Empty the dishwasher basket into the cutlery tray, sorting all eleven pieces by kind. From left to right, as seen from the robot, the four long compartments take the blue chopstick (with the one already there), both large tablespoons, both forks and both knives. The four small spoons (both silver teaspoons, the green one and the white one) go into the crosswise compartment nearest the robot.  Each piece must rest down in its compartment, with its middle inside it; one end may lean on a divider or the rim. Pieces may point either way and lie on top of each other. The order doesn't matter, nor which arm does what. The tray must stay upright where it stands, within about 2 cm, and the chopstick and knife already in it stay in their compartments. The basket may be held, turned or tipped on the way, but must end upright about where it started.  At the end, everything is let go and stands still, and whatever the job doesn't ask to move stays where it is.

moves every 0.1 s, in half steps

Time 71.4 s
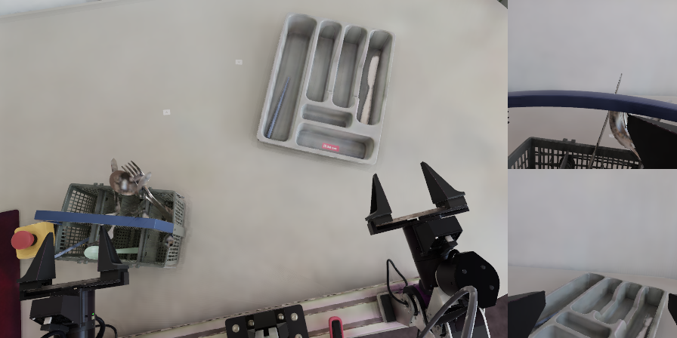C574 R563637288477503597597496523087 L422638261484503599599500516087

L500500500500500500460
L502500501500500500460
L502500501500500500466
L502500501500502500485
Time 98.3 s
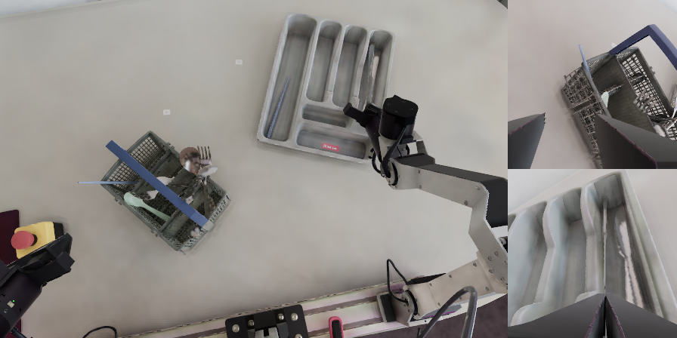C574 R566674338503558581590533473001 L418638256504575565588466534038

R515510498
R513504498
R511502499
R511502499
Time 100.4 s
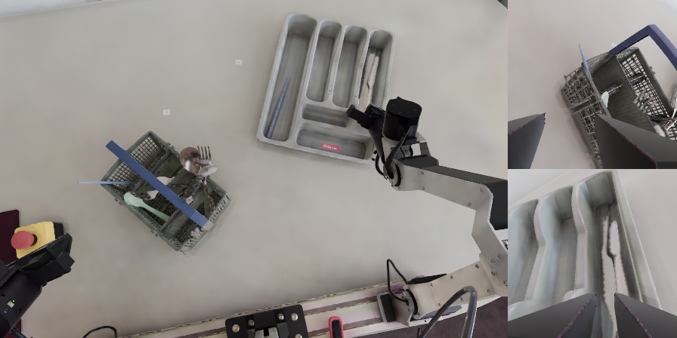C574 R568673336505560580591530471015 L418638256504575565588466534038

R481432494505488489500
R467428492507480483500
R456430487508474480500
R451440483507472477500
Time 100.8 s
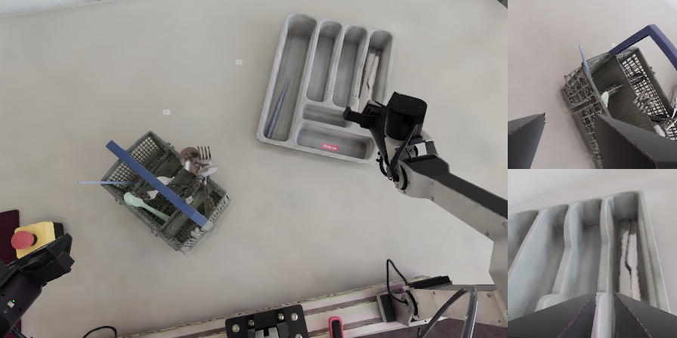C574 R563662333502558581597518485015 L418638256504575565588466534038

R450446480508470475500
R448452478508470475500
R448454478508470475500
R447460475508468473500
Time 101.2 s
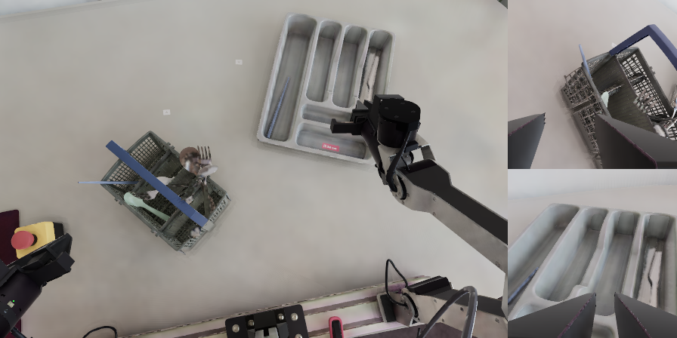C574 R554655329495555583600500506015 L418638256504575565588466534038

R447464473508468473500
R446468471508470475500
R447472469508470475500
R445474468508468475500
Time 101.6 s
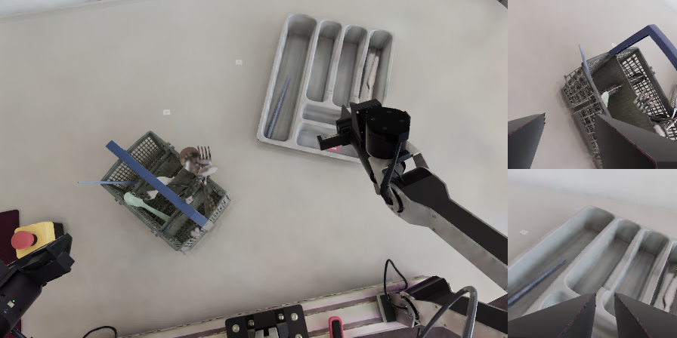C574 R545649324488553584594480526015 L418638256504575565588466534038

R445476467506468475500
R445478467506470473500
R443478468508470473500
R440476469510468476500
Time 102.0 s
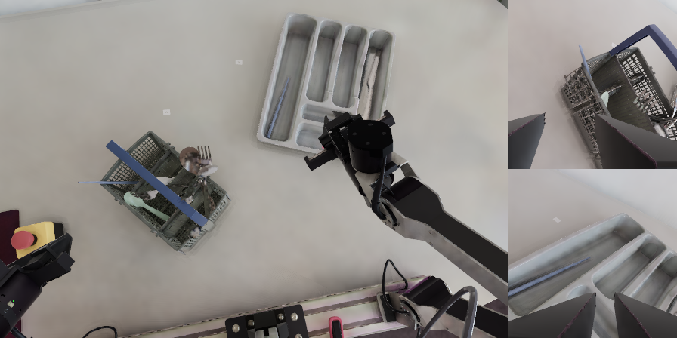C574 R535647318481553582581461544015 L418638256504575565588466534038

R441476467508468475500
R443478468508470475500
R441478467508468475500
R441480467508468475500
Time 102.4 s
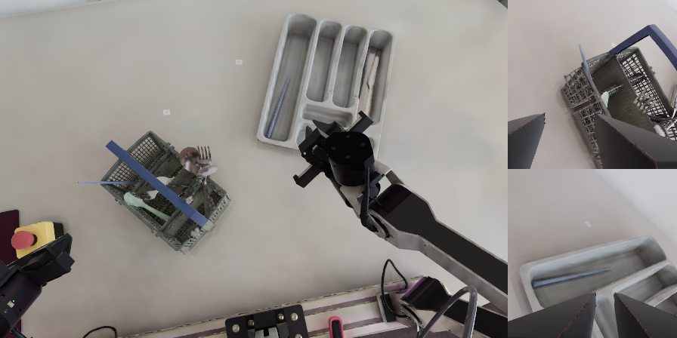C574 R525645311474555580561445557015 L418638256504575565588466534038

R443480468508470475500
R443480468508470475500
R443482466508468475500
R445484467508468475500
